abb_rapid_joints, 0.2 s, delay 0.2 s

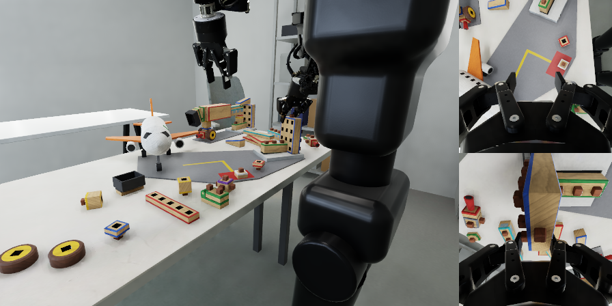R joints 120 1 -84 118 -140 20 -10, 325 -304 129, 39 -22 -89, 53 85 2, 44. L joints -126 28 37 -98 94 -22 -27, 349 61 275, 17 -38 -91, -97 8 -22, 61. Camera -131 587 296, 62 -73 -29, -77 -64 0
T_ROB_R: MoveAbsJ [120.0,0.5,-84.2,117.9,-140.0,20.4,-10.1], vmax, fine, tool0;
T_ROB_R: g_MoveTo 43.8;
T_ROB_L: MoveAbsJ [-125.8,27.5,37.1,-97.7,94.0,-21.6,-26.5], vmax, fine, tool0;
T_ROB_L: g_MoveTo 61.3;

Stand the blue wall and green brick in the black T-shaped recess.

T_ROB_R: MoveAbsJ [119.5,3.8,-80.8,118.9,-135.5,25.3,-8.4], vmax, fine, tool0;
T_ROB_R: g_MoveTo 0.0;
T_ROB_L: g_MoveTo 62.6;
